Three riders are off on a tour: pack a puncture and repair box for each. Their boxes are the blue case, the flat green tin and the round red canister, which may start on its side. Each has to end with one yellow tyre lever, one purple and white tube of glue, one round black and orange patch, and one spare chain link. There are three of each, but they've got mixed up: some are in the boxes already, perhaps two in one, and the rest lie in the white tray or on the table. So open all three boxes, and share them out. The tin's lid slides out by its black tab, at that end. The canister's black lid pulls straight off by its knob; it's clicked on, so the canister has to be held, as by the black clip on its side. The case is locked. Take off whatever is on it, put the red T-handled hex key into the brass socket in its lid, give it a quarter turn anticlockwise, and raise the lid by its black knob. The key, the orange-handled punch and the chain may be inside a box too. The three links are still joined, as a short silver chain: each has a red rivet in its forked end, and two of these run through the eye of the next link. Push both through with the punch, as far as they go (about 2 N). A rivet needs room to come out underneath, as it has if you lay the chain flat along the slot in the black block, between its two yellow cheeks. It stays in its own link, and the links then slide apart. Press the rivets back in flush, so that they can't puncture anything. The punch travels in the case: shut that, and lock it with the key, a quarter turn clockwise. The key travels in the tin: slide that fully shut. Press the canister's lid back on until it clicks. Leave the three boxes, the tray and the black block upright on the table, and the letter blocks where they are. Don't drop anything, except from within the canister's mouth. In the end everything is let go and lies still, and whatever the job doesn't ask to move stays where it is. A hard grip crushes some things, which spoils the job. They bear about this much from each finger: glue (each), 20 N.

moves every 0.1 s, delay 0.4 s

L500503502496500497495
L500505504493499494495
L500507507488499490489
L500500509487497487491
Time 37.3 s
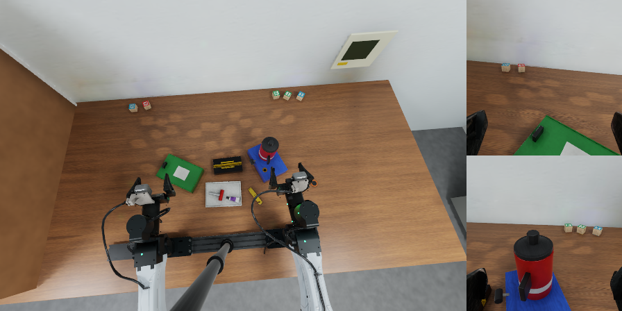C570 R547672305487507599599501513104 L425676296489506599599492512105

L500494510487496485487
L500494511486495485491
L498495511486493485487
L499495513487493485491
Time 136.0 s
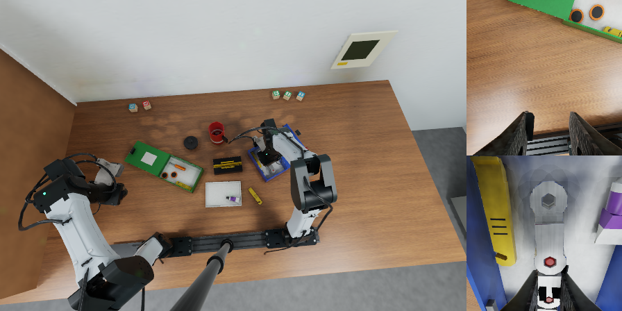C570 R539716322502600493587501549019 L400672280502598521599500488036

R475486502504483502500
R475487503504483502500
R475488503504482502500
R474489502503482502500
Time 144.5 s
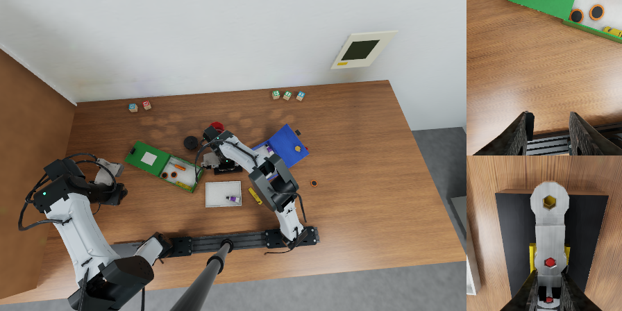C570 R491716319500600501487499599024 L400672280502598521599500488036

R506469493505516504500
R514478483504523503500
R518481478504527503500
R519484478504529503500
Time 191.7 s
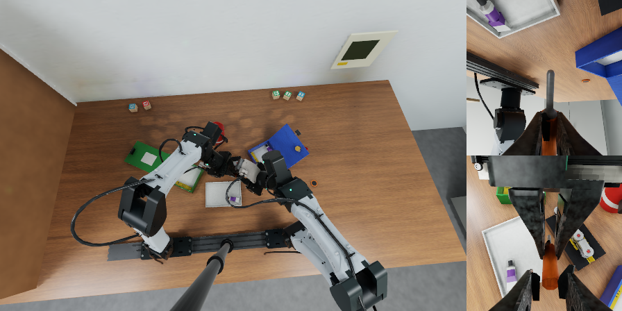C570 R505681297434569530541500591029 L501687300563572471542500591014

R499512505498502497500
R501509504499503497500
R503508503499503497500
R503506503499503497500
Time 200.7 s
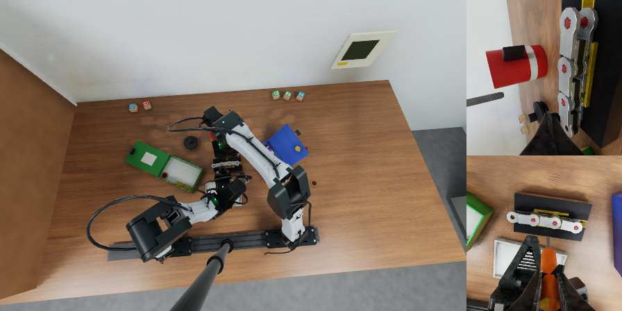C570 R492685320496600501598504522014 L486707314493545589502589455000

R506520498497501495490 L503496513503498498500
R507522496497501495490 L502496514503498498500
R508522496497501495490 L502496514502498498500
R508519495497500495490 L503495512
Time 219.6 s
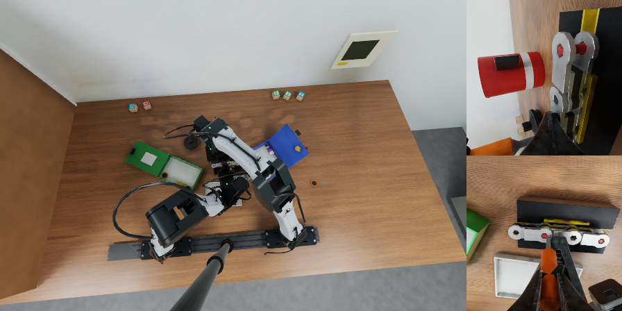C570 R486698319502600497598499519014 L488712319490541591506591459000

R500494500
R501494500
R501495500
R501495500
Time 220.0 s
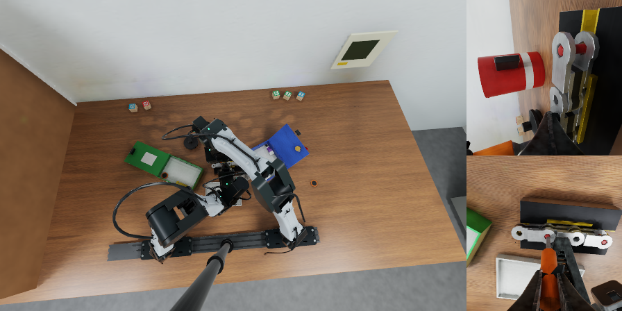C570 R485698319502600498598499520014 L488712319490541591506591459000

R501495500
R500497500
R500499500
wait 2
R500501501
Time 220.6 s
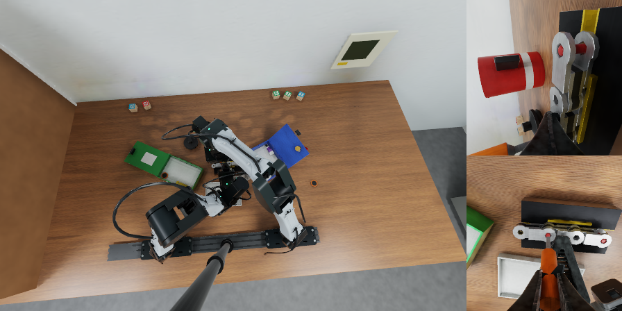C570 R485696319501600499598500519014 L488712319490541591506591459000

R500502501
R501503501
R501505500
R501507500
R501509501
R501510501
R501511500
R501512500
R501514500
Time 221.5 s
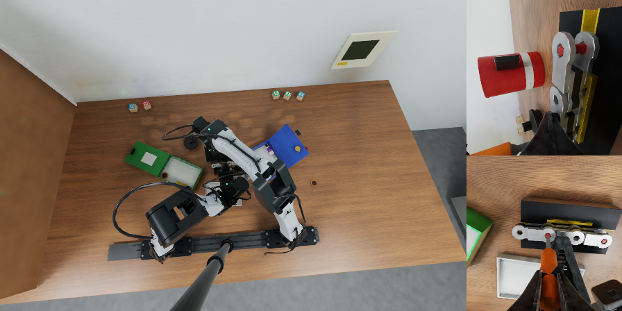C570 R485698319501600498598499519014 L488712319490541591506591459000

R501515500
R501514500
R501512500
R501510500
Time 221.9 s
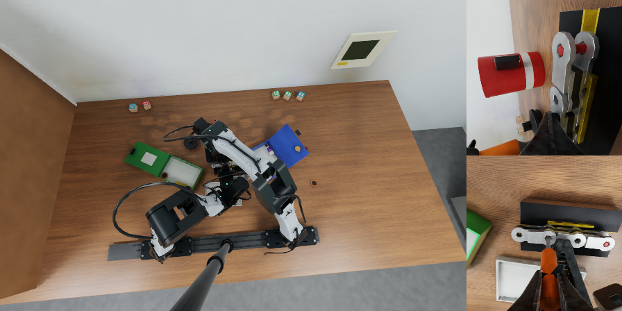C570 R485699319500600499598500519014 L488712319490541591506591459000

R501509500
R501509500
R501509500
R501508500
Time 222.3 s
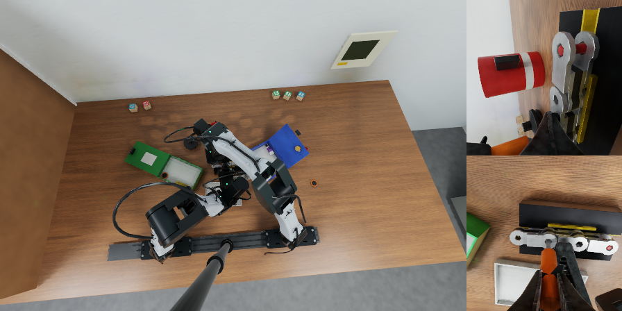C570 R485701319500600499598500519014 L488712319490541591506591459000

R501506500
R501506500
R501506500
R501505500
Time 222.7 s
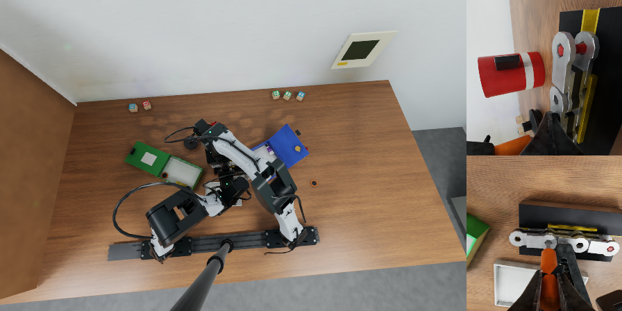C570 R485701319500600499598500519014 L488712319490541591506591459000

R501505500
R501505500
R501504500
R501503499
R500502499
R500502499
R501502500
R501502500
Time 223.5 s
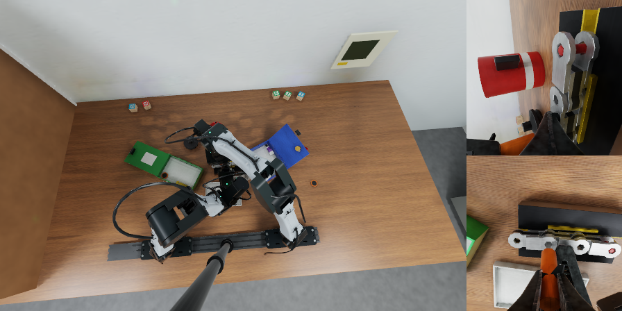C570 R485702319500600499598500519014 L488712319490541591506591459000

R500502499
R500502499
R500502500
R501502500
hold
R500499500
R499496501
R498493502
R497489503500500500490
R498486503
R498482503
R499478502
R499473502
R499470503502501502490
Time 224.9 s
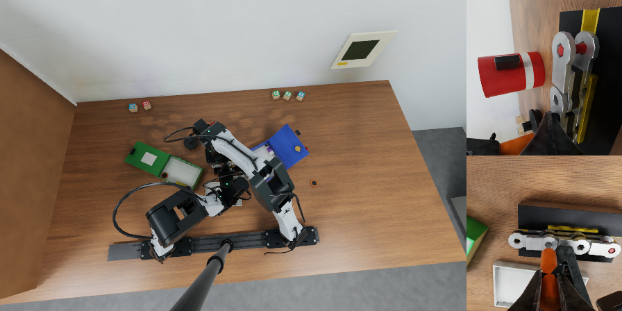C570 R485702319502600497598499519014 L488712319490541591506591459000

R499468504503501502490
R499469505503501502490
R499469506503501503490
R498474507504500503490
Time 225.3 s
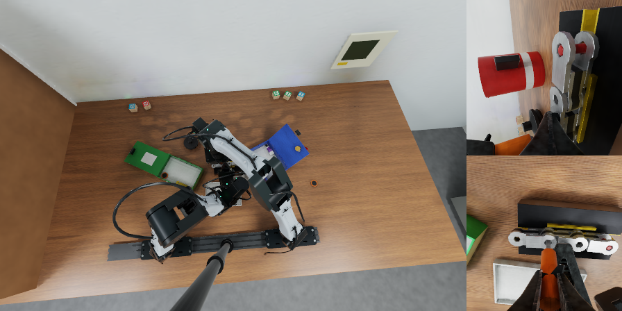C570 R485700319503600496598498519014 L488712319490541591505591459000

R497478508505500504490
R498480507505501504490
R498481506504501504490
R498481506504501504490
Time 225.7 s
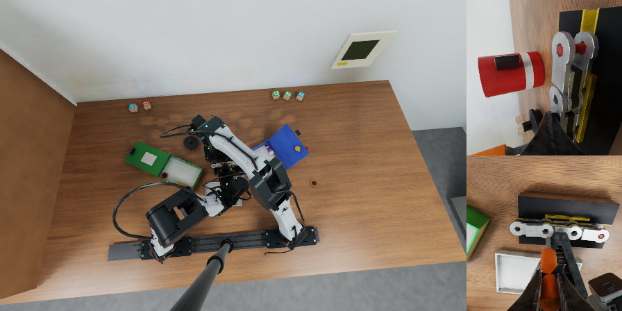C570 R485696319504600494598497520014 L488712319490541591506591459000

R498481506504501504490
R499483506504501503490
R500486504503501502490
R500488503503500502490
R500490502502500502490
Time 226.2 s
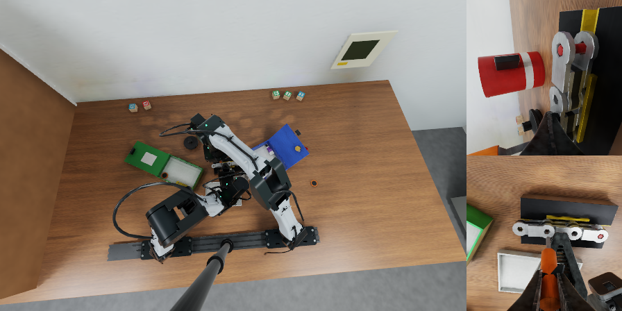C570 R485695320503600495598497519014 L488712319490541591506591459000

R500491501
R500492501
R500494500
R500497499
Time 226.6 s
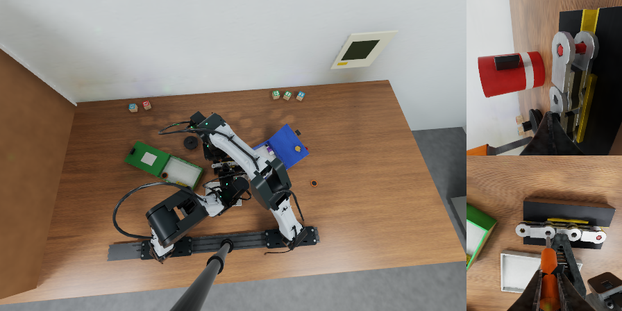C570 R484693320503600496598498519014 L488712319490541591506591459000

hold
hold
hold
hold
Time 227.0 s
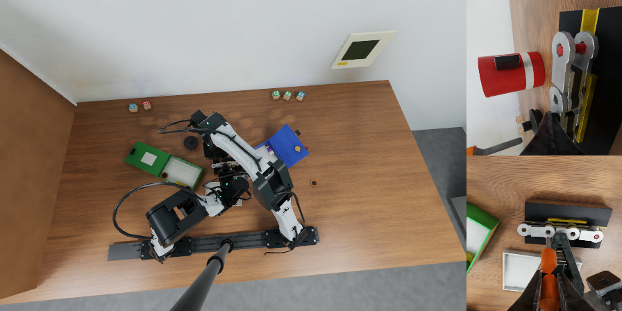C570 R485691321501600498598499519014 L488712319490541591506591459000

R509499502504498501490 L500497502
R518496504508496503490 L501492504
R533493505512494505490 L502488499
R542492507514492504490 L503484495
R537496504511493501490 L505483495501500497500
R537499503511492500490 L501478490501499494500
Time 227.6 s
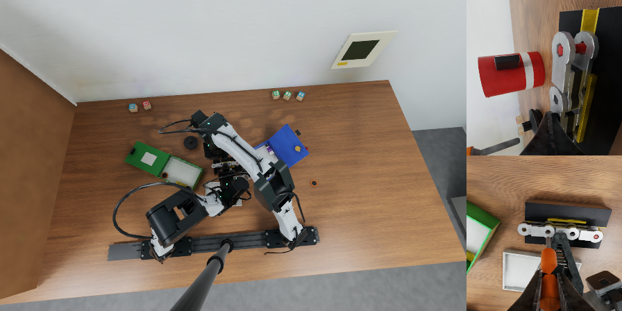C570 R485690321499600500598501519014 L488712319490541591505591459000

R538502503512491500490 L495473485501498491500
R535504502509492499490 L496470489502497489500
R535500502511492499490 L491459499504492481500
R535501503513491500490 L482457502502489477500
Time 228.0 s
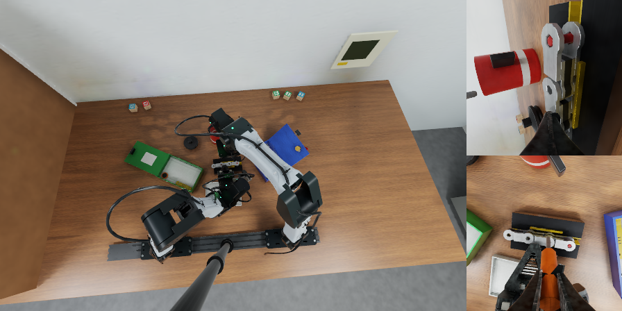C570 R496684324487598517596508525014 L487712315489546588500589453000

R532503501510492500490 L481460504503489478500
R534501501510491500490 L478460505502488476500
R534502502512490501490 L475462503500487477500
R529505500509491500490 L479464504501489479500
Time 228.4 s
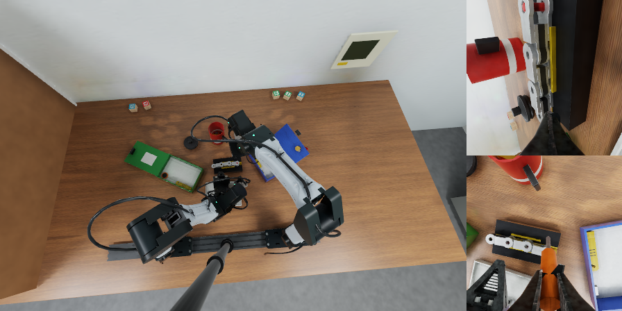C570 R508682327482593532595507532014 L480711307490555583504584445000

R528503500510490500490 L481462505502488477500
R529503501511489501490 L476464503500488478500
R526505499509490501490 L479466504502489480500
R521518499508490501490 L480464505502488480500
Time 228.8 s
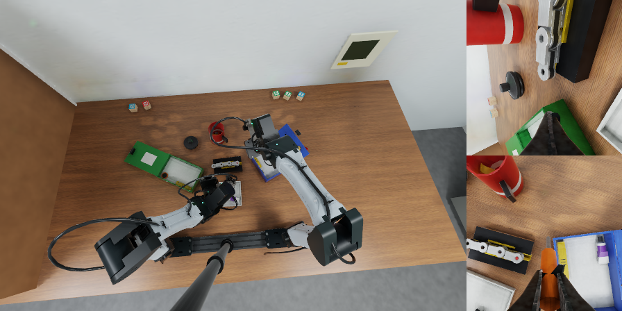C570 R521678329478586546593504536014 L470706304490562578523577441000

R517532500508490502490 L475466502499488481500
R514537496504492501490 L479466505502489482500
R505544493499493500490 L484463507504489482500
R497545494498494501490 L481466505502489484500
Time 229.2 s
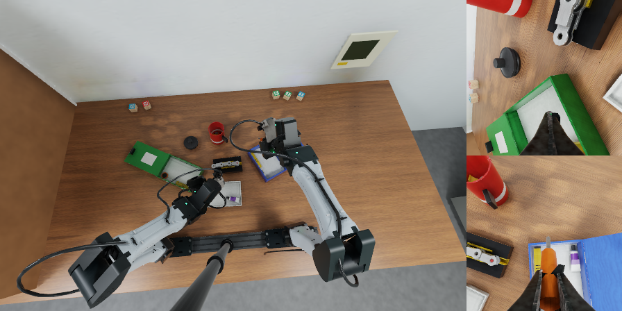C570 R531675332473577558591500542014 L461702300491570571539568438000

R497551494497496501490 L479463506502489484500
R498554493494497500490 L477457509504488482500
R498553491493498500490 L476452509503487482500
R498541492493499500490 L483453513506490485500
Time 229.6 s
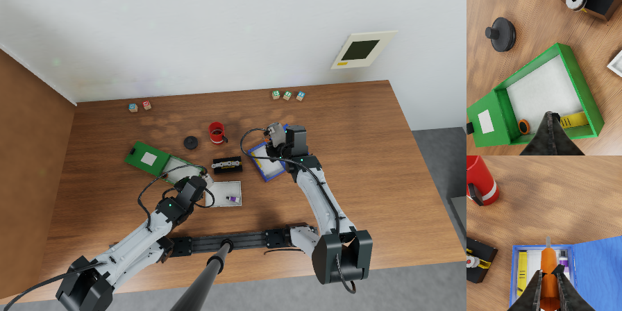C570 R535684333470571563589497546014 L451701295491579561554556436000

R498531492493499501490 L482453513507491485500
R499522493495499501490 L476454510505490486500
R498519494495499501490 L478455512507492489500
R499519493495499500490 L478454513507492490500
